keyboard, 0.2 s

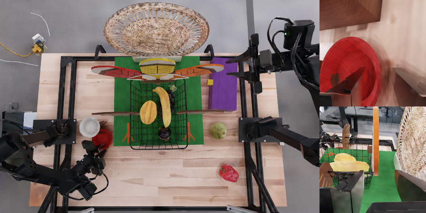R 231 570 204, -94 35 0, -4 -8 100, 31. L -266 901 -82, 42 74 52, 11 53 -84, 27. Camera 920, 1 99 13, 100 -1 0

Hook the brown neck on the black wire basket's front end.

L> a1 x1
